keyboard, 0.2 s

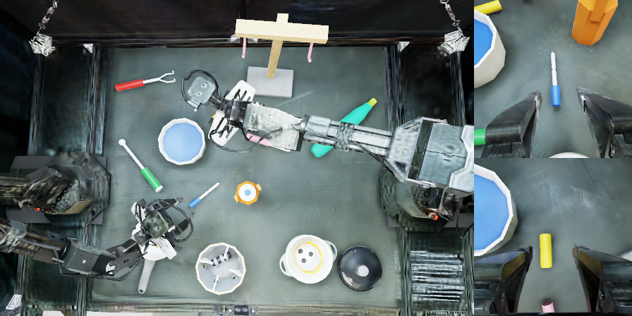R -63 756 204, -40 87 29, 51 -5 86, 43. L -149 772 -40, 61 63 48, 64 -3 -77, 38. Camera 843, -3 99 11, 100 3 0

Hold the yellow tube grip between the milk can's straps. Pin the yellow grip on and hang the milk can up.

R> f8 s5 k2 q1 l1 x1 L> r1
